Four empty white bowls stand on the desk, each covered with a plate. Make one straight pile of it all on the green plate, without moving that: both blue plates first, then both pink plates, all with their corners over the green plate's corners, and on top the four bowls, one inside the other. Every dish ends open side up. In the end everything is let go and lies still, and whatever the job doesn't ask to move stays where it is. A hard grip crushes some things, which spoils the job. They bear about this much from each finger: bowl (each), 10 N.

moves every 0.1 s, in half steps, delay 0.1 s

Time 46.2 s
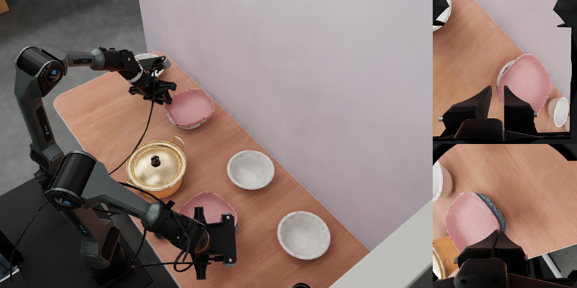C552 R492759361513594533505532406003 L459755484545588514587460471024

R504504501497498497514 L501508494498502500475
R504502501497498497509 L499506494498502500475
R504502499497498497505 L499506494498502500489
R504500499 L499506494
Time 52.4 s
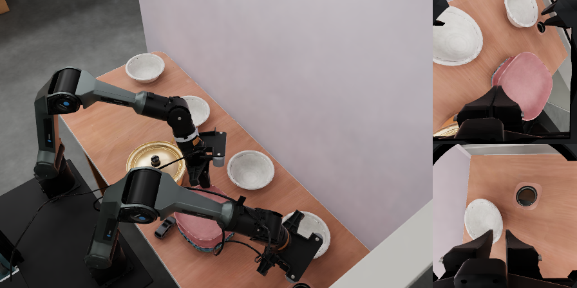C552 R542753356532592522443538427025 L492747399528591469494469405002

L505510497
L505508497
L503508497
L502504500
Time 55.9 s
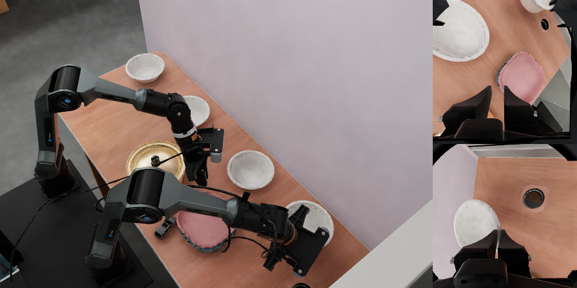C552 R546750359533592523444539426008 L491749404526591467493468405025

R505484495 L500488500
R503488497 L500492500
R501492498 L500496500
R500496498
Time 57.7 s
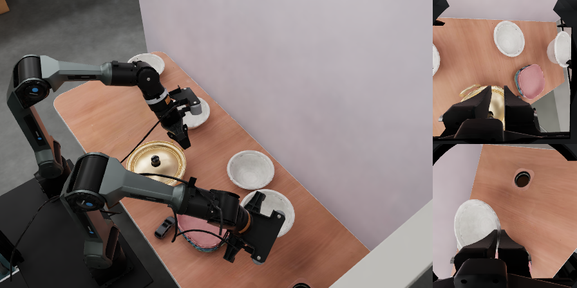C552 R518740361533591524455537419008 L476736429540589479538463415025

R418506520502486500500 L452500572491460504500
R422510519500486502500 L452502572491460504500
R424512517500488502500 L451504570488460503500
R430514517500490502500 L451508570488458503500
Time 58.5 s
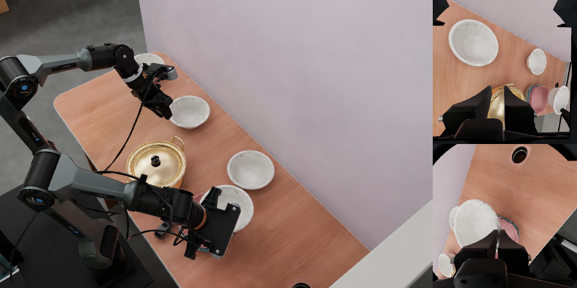C552 R496741364532591526464537414008 L461736455544589491572459444025

R454514515502492501500 L455516569490458500500
R460514514501492504500 L455518571490458500500
R466514512501494504500 L456518573490458500500
R472514511501494504500 L458522574490458500500
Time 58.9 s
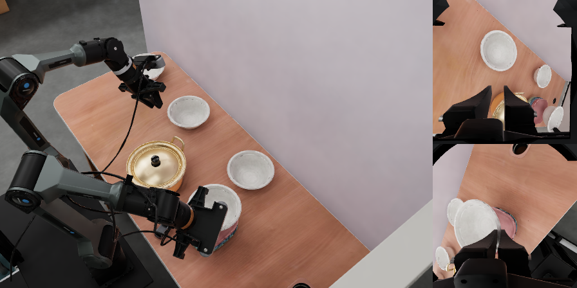C552 R490742365531591527467537413008 L453737466545589497583458463025

R476514510500494502500 L459526576490458500500
R482512509 L459528576490458500500
R487510507 L459528578492458500500
R493508506 L460526580492458500500
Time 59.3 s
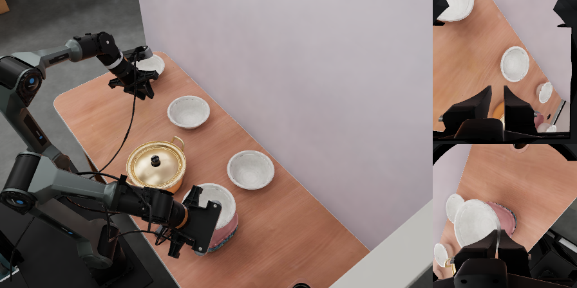C552 R488743366531591527468537413008 L446740476544590502589457482025

R495508503 L460526582492458500500
R495508503 L460526580492458500500
R495508505 L460528580492458502500
R497506505 L458528580492458502500
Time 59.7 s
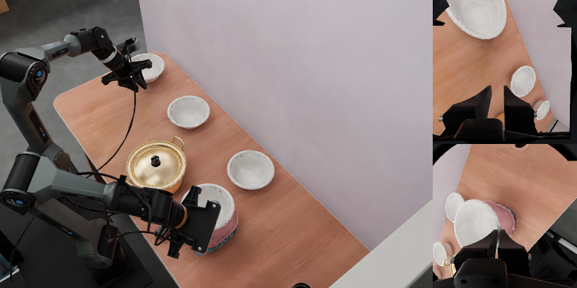C552 R487743366531591527469536412008 L439743488542590508591458504025

L456530581492458502500
L454530581492458502500
L452530580493458504500
L453528577495460503500
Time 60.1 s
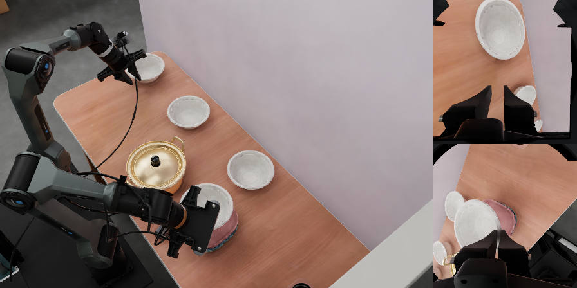C552 R487744367530591528469537412008 L432746500538591513587459526025

L457526570495462503500
L467524558496470501500
L473522548496476501500
L477520541496480501500
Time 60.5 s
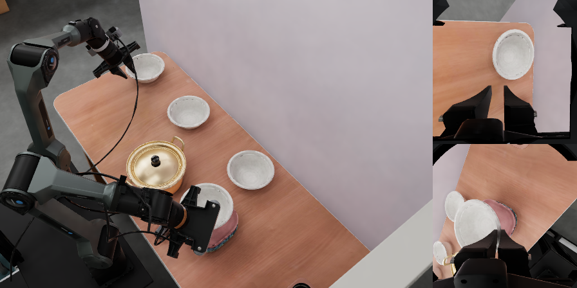C552 R487744367530591528469537412008 L426749511534592518581462545025

L479518534497482503500
L480516529497486503500
L483516525497488503500
L488514517498492500500
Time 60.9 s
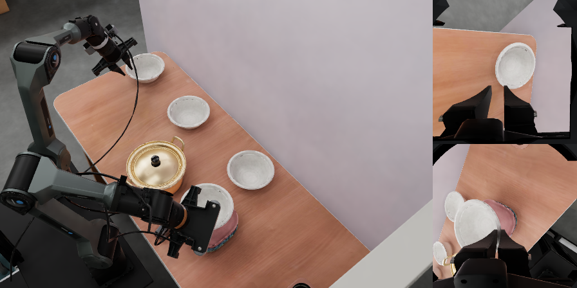C552 R487744367530591528469537412008 L423750515532593520577463551025

L489514513498492500500
L489514515496492501500
L488514519496490501500
L488516517496492501500
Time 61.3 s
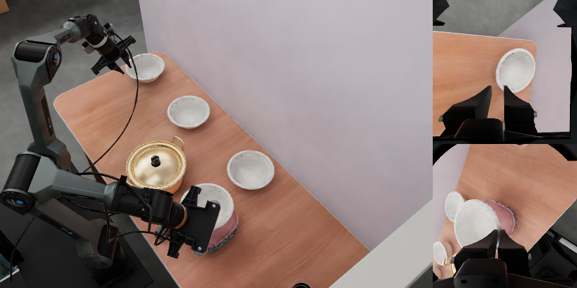C552 R487744367530591528469537412008 L422750518531593521575463555025

L490516509496496501500
L493514504
L494514501
L496512501
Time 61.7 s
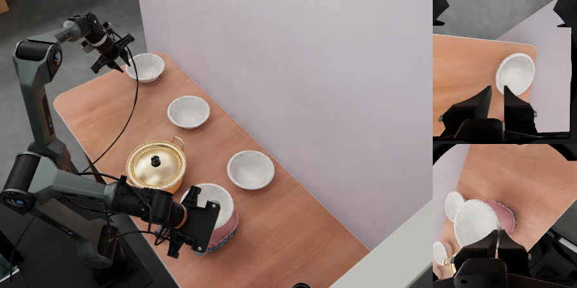C552 R487744367530591528469537412008 L421750519530593521574463557025

L496512501
L496514499
L496512499
L498508499
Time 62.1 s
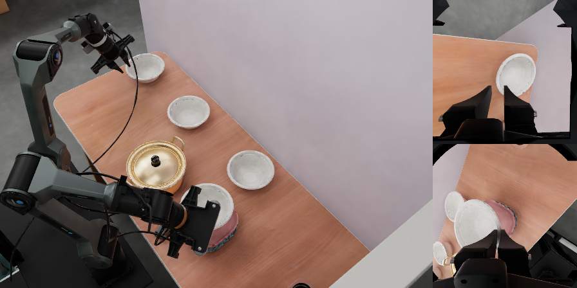C552 R487744367530591528469537412008 L421751519530593520574464557025

L500504498
hold
hold
R501512498 L505514503502500501500
R503524497 L508524506506500501500
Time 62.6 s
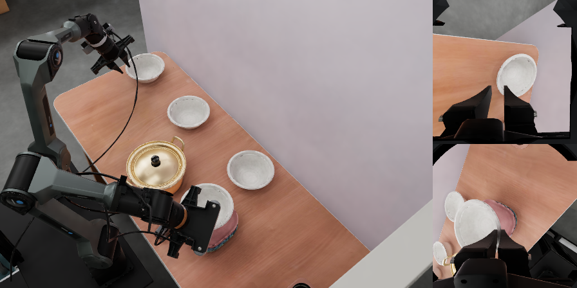C552 R487744367530591528469537412008 L421752519530593520573464558025

R505534497502500501500 L511534512508500500500
R505536497 L515536513510502500500
R507534496 L518534514508500498500
R505532497 L519530512508500498500
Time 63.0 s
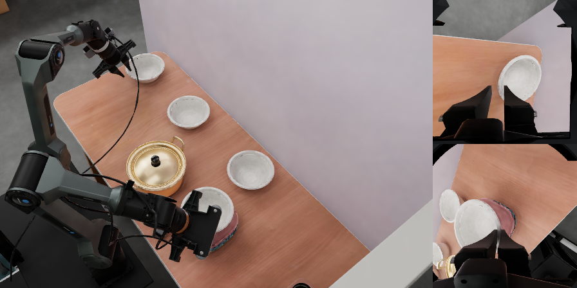C552 R487749367529591529469537413008 L421757520529593523574463556025

R505526495 L517524510
R503522495 L516518508
R501514498 L514510507
R501508498 L512506505
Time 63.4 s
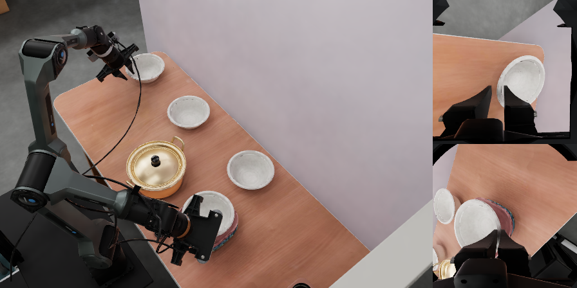C552 R488753366529591529469537413008 L423762522529593525574462555025

R500504498500500500508 L509502504501500498483
R500504498500500500508 L509500504501500498483
R500504498500500500505 L509498502501500498492
L509496502
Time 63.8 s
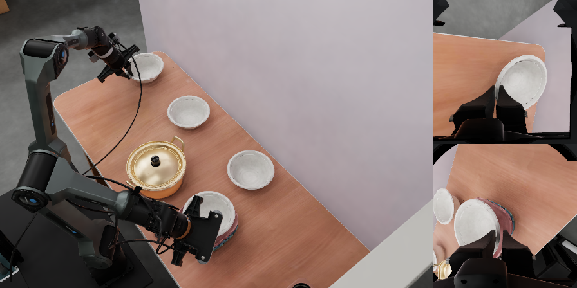C552 R488754366529591529469538413015 L423762522529593524574462555008

L509496502
L507498502
R492484494 L505476503
R487466489 L503454503
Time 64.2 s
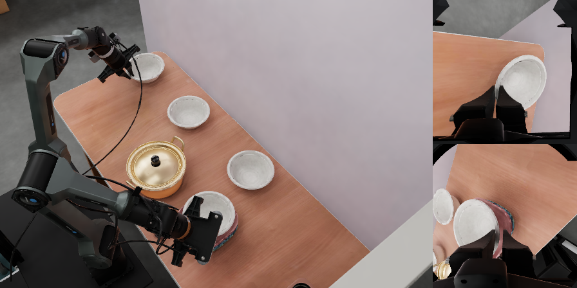C552 R488754366530591529469538413016 L424762522530592525574461555008

R480444484500500500510 L500420502
R479428480500498500510 L498392499
R484446483498498500505 L497414497
R489468490 L495448497
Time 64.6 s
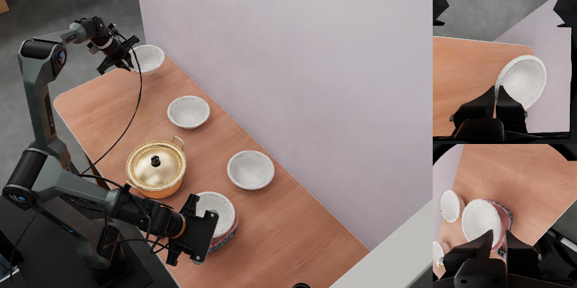C552 R485746364529591530469539413025 L424750523531592525574460555008

R495486495 L495480495
R497490497 L495490495
R499490496 L495490497
R500490498 L495490497
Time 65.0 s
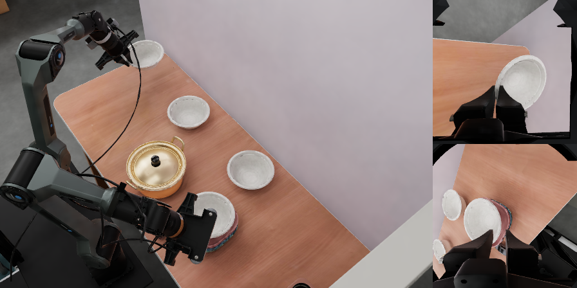C552 R484745363529591530469538413025 L424749523530592525574461555008

R500492498 L496490499
L498490500
L500494500
hold
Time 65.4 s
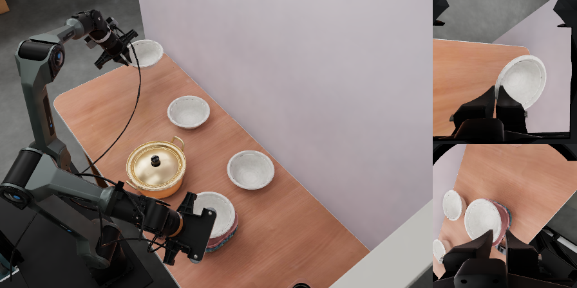C552 R484744363529591529469538413025 L424748523530592525574461555008

hold
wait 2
R513488511500494500500 L508492482500506500500
R527476524500488498500 L517484461500510500500
R540468538500482498500 L525478440499518502500
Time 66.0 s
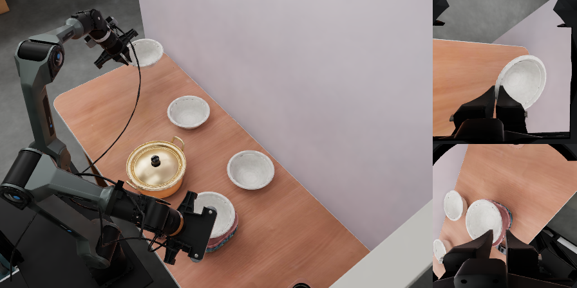C552 R486742364530591529472538412025 L425746521530592525574461554008

R546468544500478500500 L530478429499522502500
R551472549500476502500 L532480422499524502500
R554478551500476502500 L532480420499524502500
R554486553500476500500 L532480420499524502500
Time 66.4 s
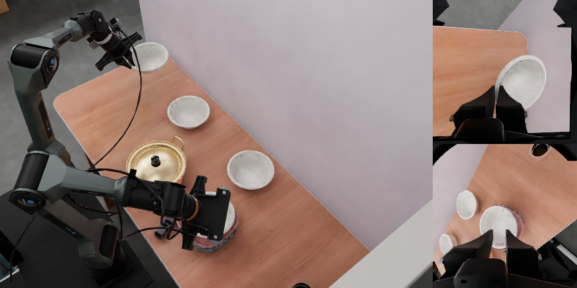C552 R494736371528590533483538409025 L430741511532592522580461546008

R556492554500476500500 L530482421499524502500
R557502556500474500500 L530484421499524502500
R559508558502474500500 L530484421497524503500
R559516558502474500500 L532486420497524503500
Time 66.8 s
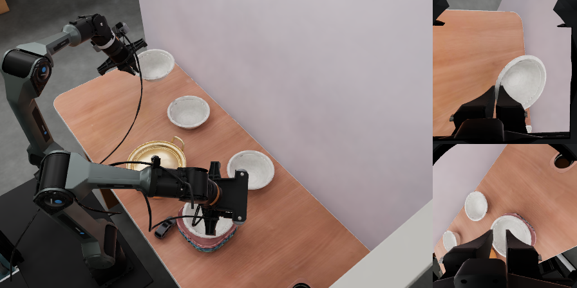C552 R503735379523590536495538408025 L435737498535592518585461536008

R559520558501474498500 L530486421497524503500
R559526558501474498500 L530488421499524502500
R559530556503474495500 L530490419499524502500
R554534553503476495500 L530492419497522503500
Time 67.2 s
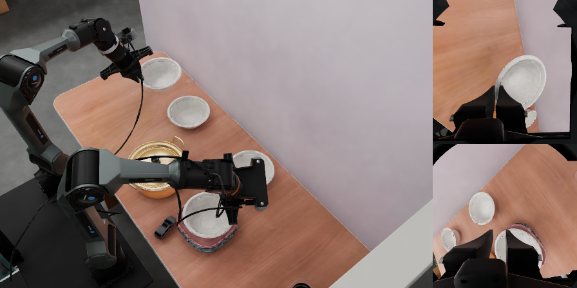C552 R514738389517591539511538408025 L442732484536592513590462522008

R551536549503478495500 L530492421497522503500
R546536544503480497500 L530492421497520503500
R543538541503480497500 L530494421497522503500
R538536536503482497500 L530496419497520503500
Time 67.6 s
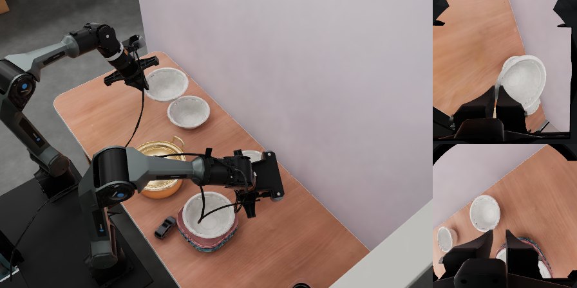C552 R521744396513590541522538410025 L447730471537593508592462511008

R533536533503484495500 L530498419497522503500
R530532530501486496500 L530498419497520503500
R527530526501488498500 L528500419499520504500
R524526523501490498500 L528500421499520504500
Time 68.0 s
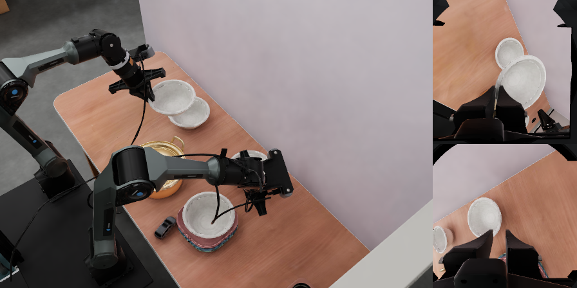C552 R525749400510590542530538412025 L453728458537593503593463499008

R519524520503490497500 L528502421499522504500
R514522517503492497500 L530504421497522503500
R514518515503494497500 L530504421497520503500
R511512512 L530504421499520502500
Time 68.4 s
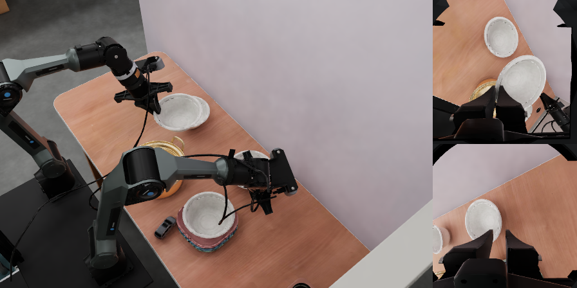C552 R527752402509590543534538414025 L458727445536593498592464487008

R509508510 L530504423499520504500
R506506509 L533506424499520504500
R504504507 L535508425499520502500
R504504507 L535514425499520504500
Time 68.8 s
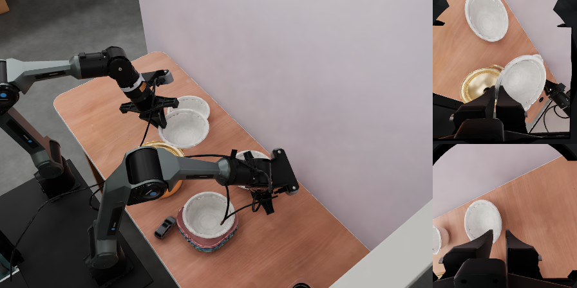C552 R528753402509590543535538414025 L463727433535593494591464478008

R503504505 L537516425499520502500
R503504505 L540516426500520502500
R503504503 L542516426500520502500
L542518426500520502500
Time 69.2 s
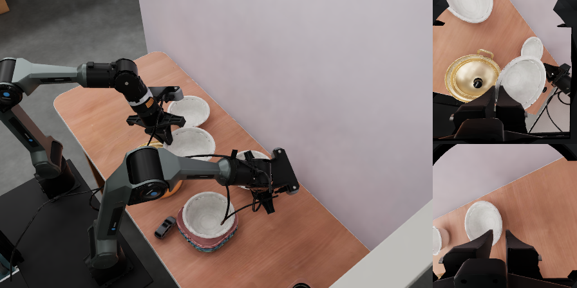C552 R528753403509589544535539415025 L467728420533594489588466466008

L542520426500520500500
L542524426500520500500
L542526426500520500500
L541528430500520500500
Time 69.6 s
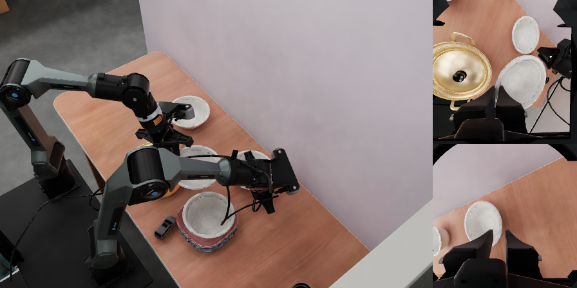C552 R528754403509589544535539415025 L474731406530594485582466454008

L536526438500518500500
L531524449498514500500
L527522458500512500500
L522520466500510500500
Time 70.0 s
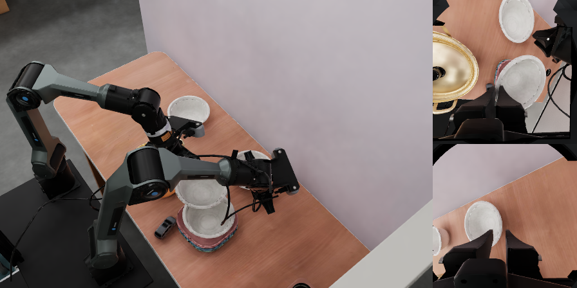C552 R528754403509589544535539415025 L478734398528594482579467448008

L521518468498510500500
L518516473498508500500
L517514477498506500500
L512512483
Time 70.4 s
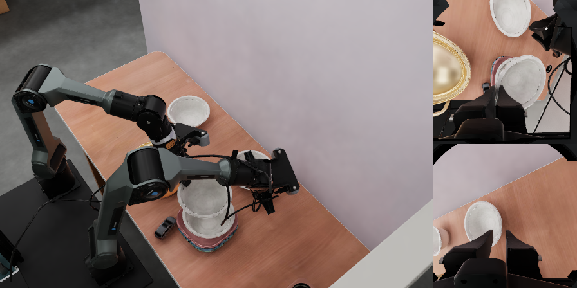C552 R528754403509589544535539415025 L480735394527595481576467444008

L512512483500504500500
L512512483500506500500
L514514480
L513514485
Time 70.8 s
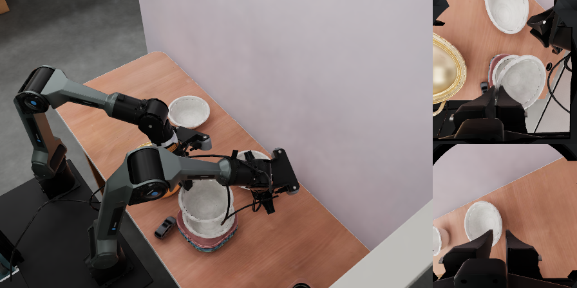C552 R528754403509589544535539415025 L480736391526595481575467443008

L512512489
L511510493
L509508496
L508508498
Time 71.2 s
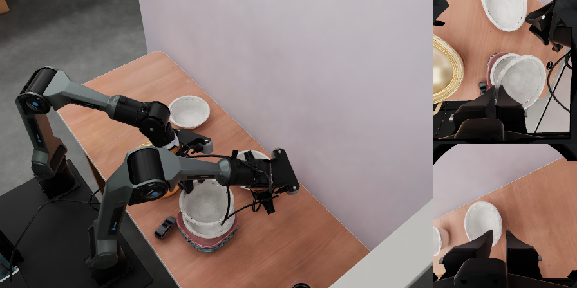C552 R528754403509589544535539415025 L481737390526595480575468442008

L508510498
L506508499
L504504499
hold
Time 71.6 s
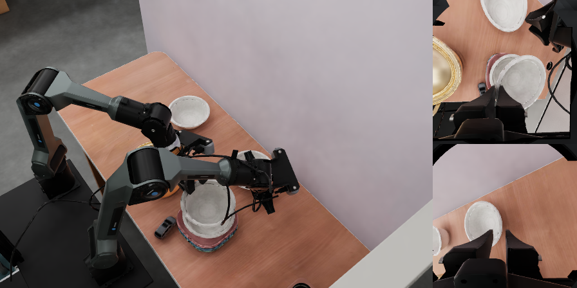C552 R528754403509589544535539415025 L482738390526595481575468442008

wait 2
R501510504 L500514502
R502520508501500498500 L503528503500502502500
R505530513 L501542506501502504500
R503536514503498497500 L498552509502500508500
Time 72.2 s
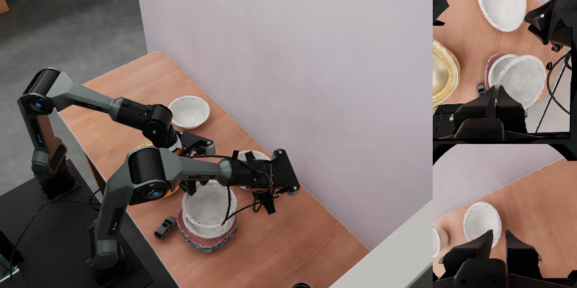C552 R529755404511589545535539415025 L483739390526594480574467441008

R499538515 L496550509501498506500
R497536513 L498546509
R497528511 L498536507
R496524509 L498530507
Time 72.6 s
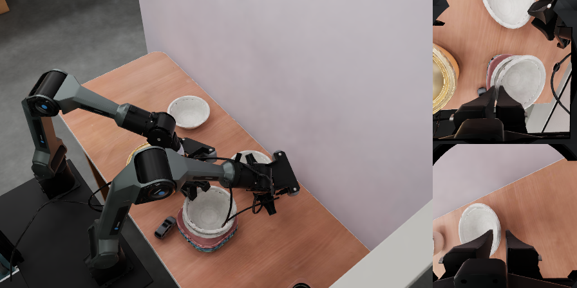C552 R530760406511588546536539416025 L483746390524595481575469441008

R496518507 L495522505
R495514503 L495516505
R494510501500500502483 L495512505501500504508
R494506499500500502483 L495508505501500504508
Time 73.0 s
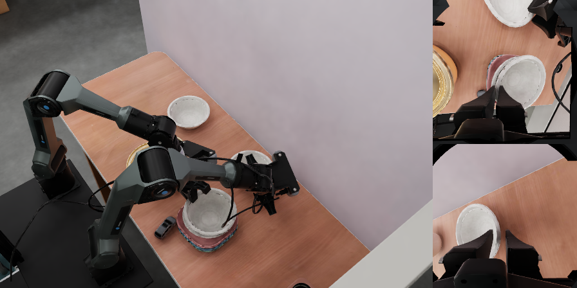C552 R531762407512588546536539416021 L483749390525595481575469441009

R494506499499500502492 L495506505501500504506
R494506499 L495504503
R494506499 L495504505
R496506499 L495504503
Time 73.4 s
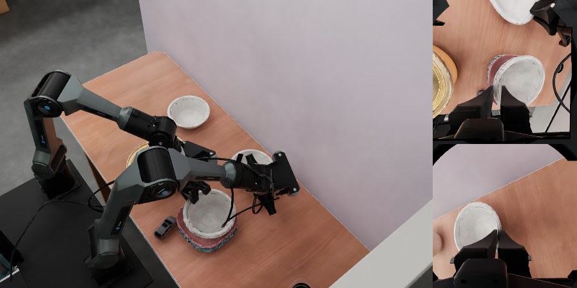C552 R531762407512588546536540416008 L483750391524595481575469441016

R495484497 L489486507
R495460497 L486468510
R496424499 L482444513500500500509
R500390500 L481422515500500498509
R502408501 L486438512501500496505
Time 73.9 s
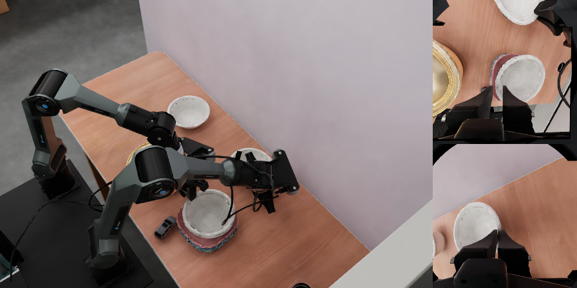C552 R530755407510589545535540415008 L481744392522596481575471441024

R502442500 L492464508
R501474498 L497484505
R502486500 L499490502
R504486499 L499490502
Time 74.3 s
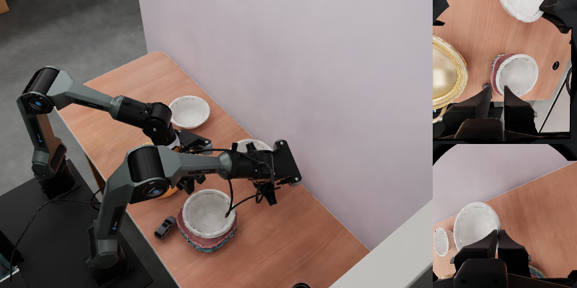C552 R530750407510588546535540415008 L480741393522595481575470440025

R504484499 L499490502
R502486500 L500492502
R502490500 L500494500
R502494500
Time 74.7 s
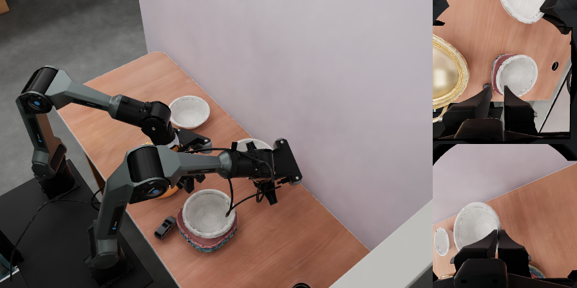C552 R530748407510588546536540415008 L480740393523595481575470441025

hold
hold
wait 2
R494488491500504498500 L495494520500492500500
R486478483500508498500 L490488542500484500500
